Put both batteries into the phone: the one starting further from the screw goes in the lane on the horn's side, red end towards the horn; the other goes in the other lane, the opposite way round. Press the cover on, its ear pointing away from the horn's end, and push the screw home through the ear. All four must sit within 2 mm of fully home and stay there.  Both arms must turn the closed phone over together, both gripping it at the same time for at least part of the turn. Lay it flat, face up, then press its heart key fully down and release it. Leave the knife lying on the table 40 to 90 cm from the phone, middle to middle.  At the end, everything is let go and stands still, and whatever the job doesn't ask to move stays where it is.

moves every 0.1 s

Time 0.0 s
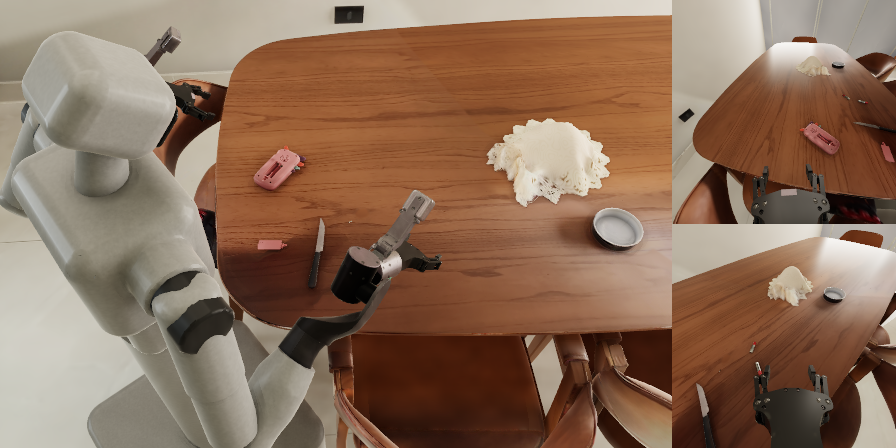C554 R544753421554558561574501433071e463746325 L423756529578560519525499403070e342737446

R489505503497497503460
R478511507493493506460
R470512511491490507465
R468512511491490506485
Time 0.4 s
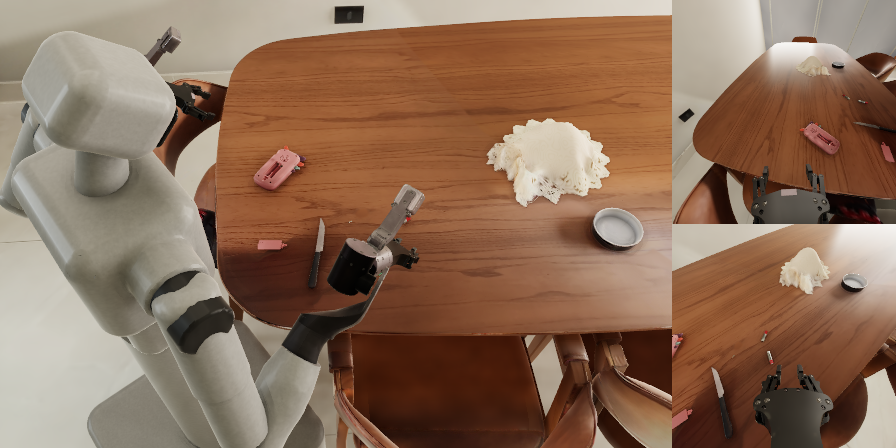C554 R534757424543568560580503440028e469744323 L423756529578560519525499403070e342737446

R479510504491493503495
R479511505491492503500e538480489
R474513508490491505500
R481510505492493503500
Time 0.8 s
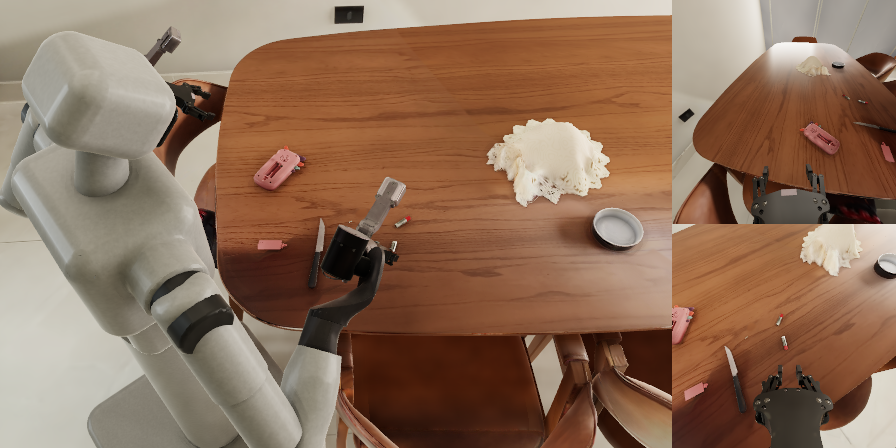C554 R524762427531577555586502449025e484736319 L423756529578560519525499403070e342737446

R481509506492493502500e530484504
R473513508489491504500e535481509
R481509506491493502500
R482508507492493502500
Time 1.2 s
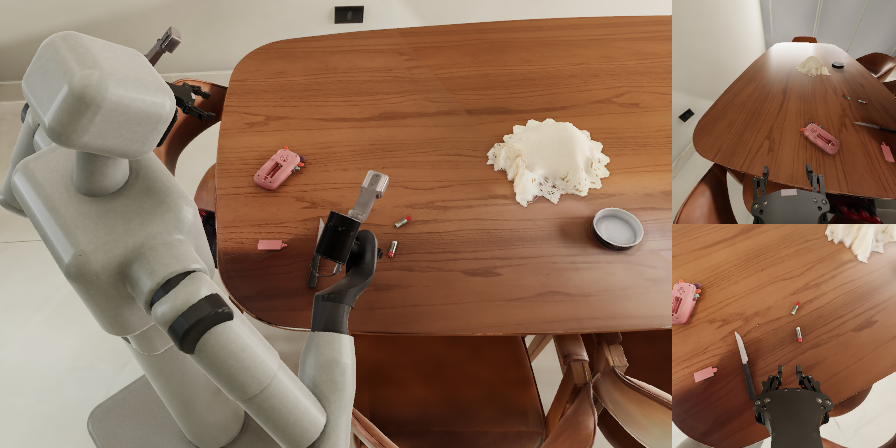C554 R515767429521585548591501458025e494731323 L423756529578560519525499403070e342737446

R473513509490491504500e524488520
R479509508492493502500e523486516
R482508507492493501500
R475512508489491503500
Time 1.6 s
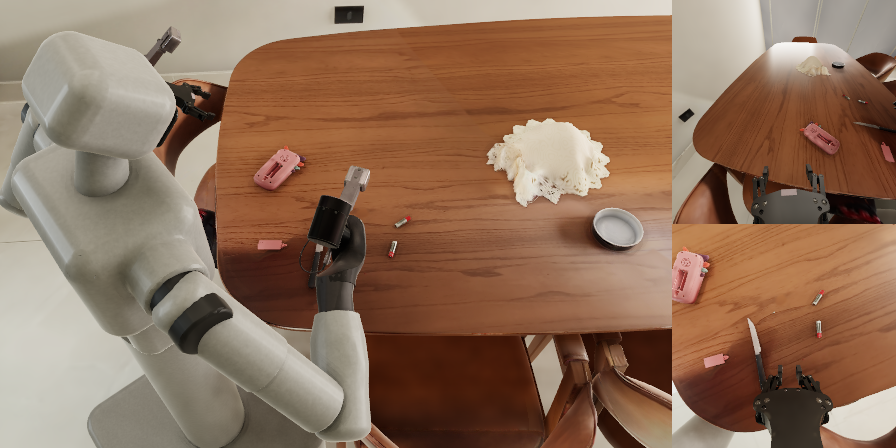C554 R504772432512592537595501468025e501728330 L423756529578560519525499403070e342737446

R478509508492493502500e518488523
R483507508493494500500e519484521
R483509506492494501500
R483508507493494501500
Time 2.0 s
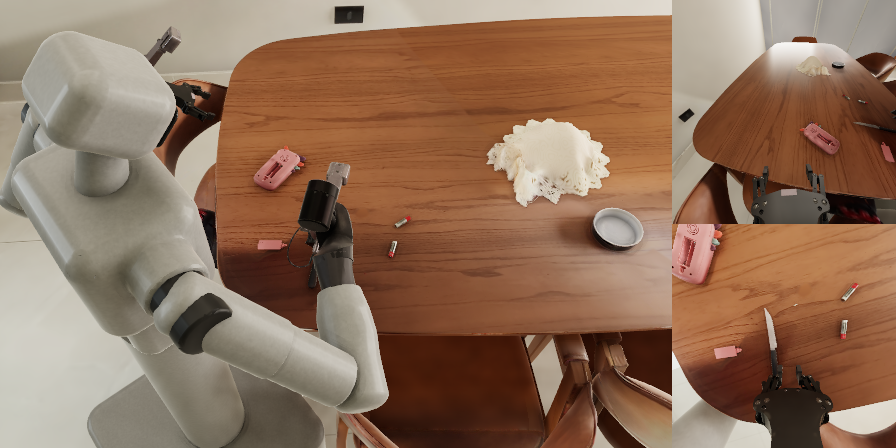C554 R496775434506596527597500477025e507723340 L423756529578560519525499403070e342737446

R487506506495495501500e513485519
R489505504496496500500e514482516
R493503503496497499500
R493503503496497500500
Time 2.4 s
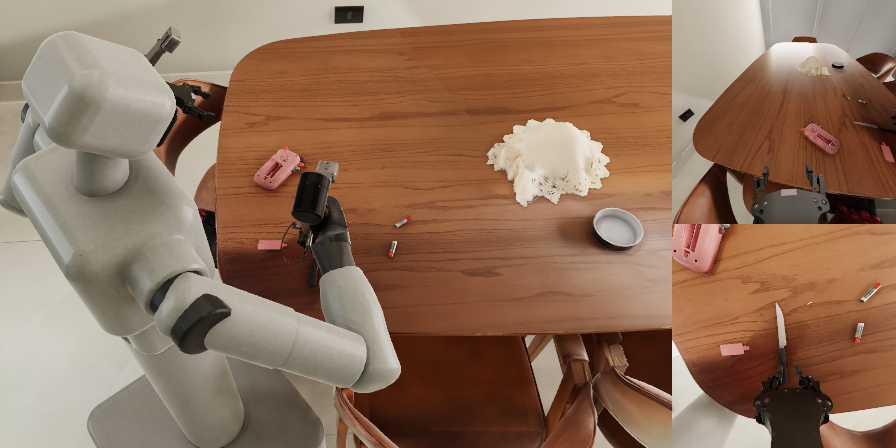C554 R491777436504598522598500482025e511718346 L423756529578560519525499403070e342737446

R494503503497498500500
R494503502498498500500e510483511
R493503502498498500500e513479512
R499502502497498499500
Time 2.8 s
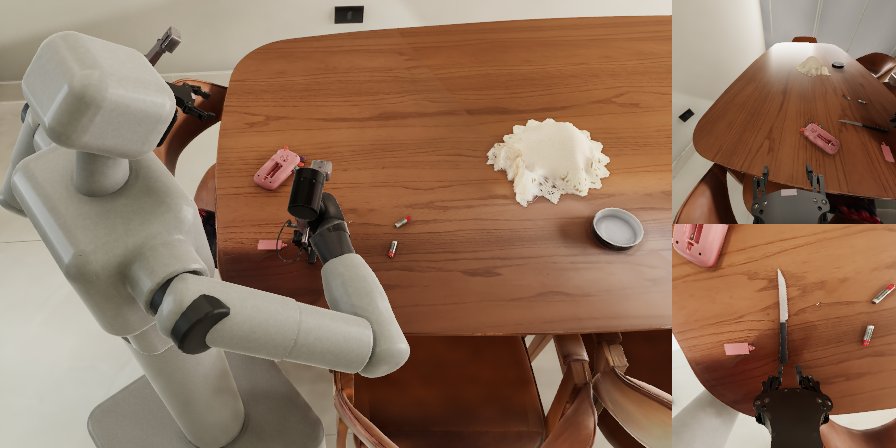C554 R488779437503598518599500485025e514714351 L423756529578560519525499403070e342737446

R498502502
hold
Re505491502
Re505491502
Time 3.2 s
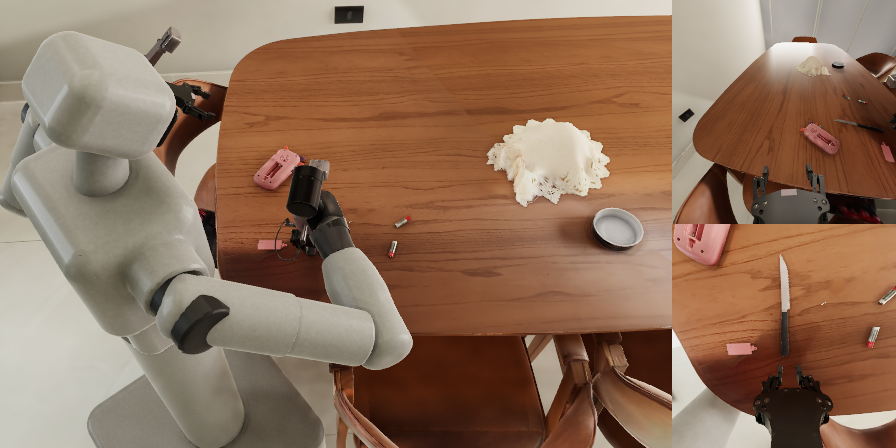C554 R487779437502598517599501486025e515712353 L423756529578560519525499403070e342737446

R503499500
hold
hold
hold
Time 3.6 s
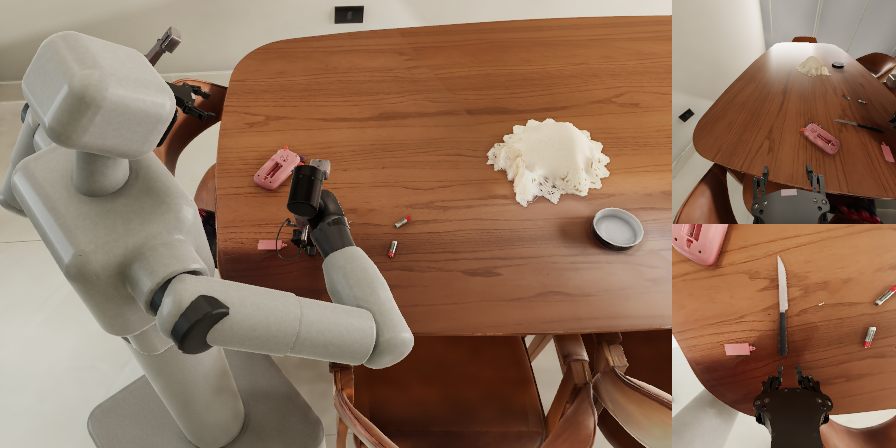C554 R488779437503598517599500486025e515711353 L423756529578560519525499403070e342737446

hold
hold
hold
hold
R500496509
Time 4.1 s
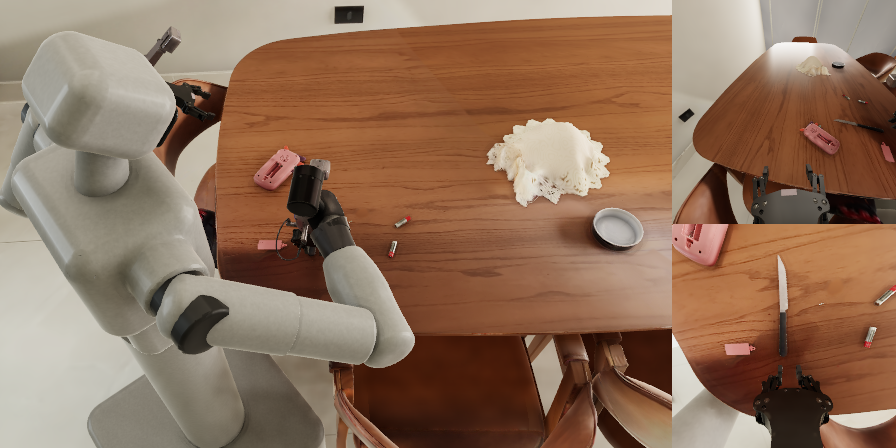C554 R488779437502598517599500485025e516710354 L423756529578560519525499403070e342737446

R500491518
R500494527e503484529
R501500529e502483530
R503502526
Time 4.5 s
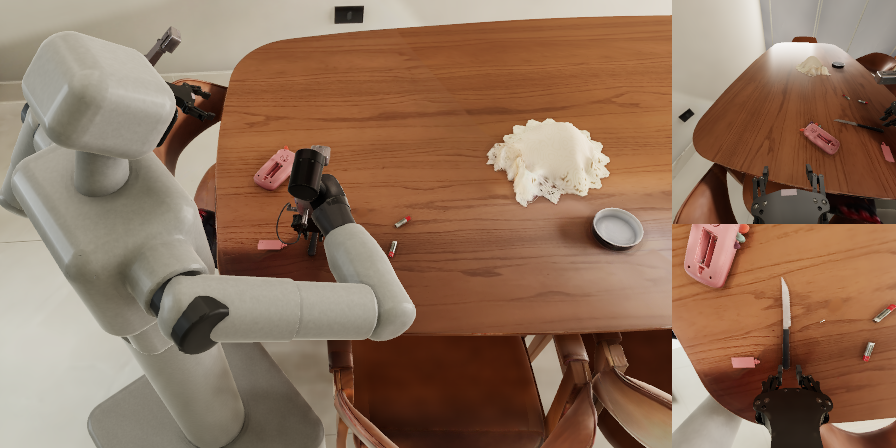C554 R488778447502598517599500485025e516706363 L423756529578560519525499403070e342737446

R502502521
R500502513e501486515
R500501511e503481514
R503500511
